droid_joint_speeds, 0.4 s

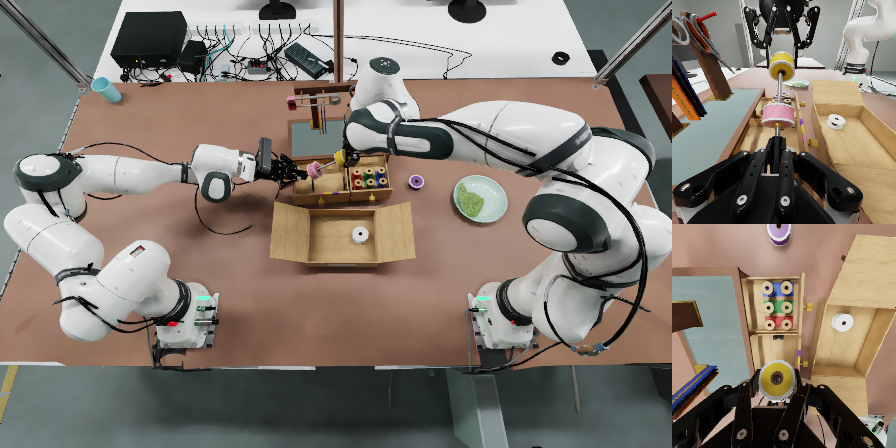R joints 57 19 -13 -104 19 129 121, 440 -13 217, -2 22 -97, -100 -8 1, 57. L joints 54 79 -64 -140 62 178 40, 432 135 125, 7 -90 -43, -100 -7 0, 17. Camera -110 8 1027, 37 1 -93, 0 -100 -1

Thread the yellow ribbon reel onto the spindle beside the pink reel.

[0.00, -0.01, 0.00, -0.01, 0.00, 0.00, -0.01, 0.81, 0.00, 0.00, 0.00, 0.00, 0.00, 0.00, 0.00, 1.00]
